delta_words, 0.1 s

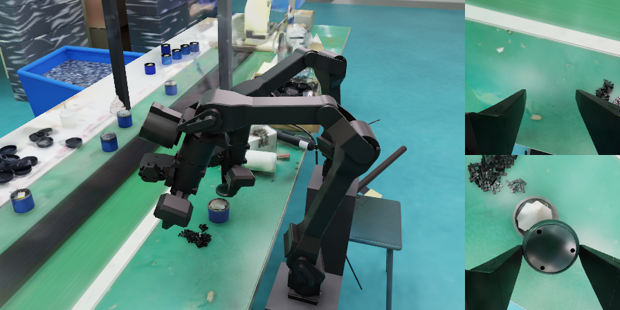R -15 623 910, -17 99 -4, -29 -1 96, 55. L -126 513 654, -39 92 2, 7 1 100, 51. Camera 705, 0 50 87, 100 1 0

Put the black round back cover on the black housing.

R left 4 down 2 near 4 tipaway 0 close 4 L right 0 tipaway 0 open 1
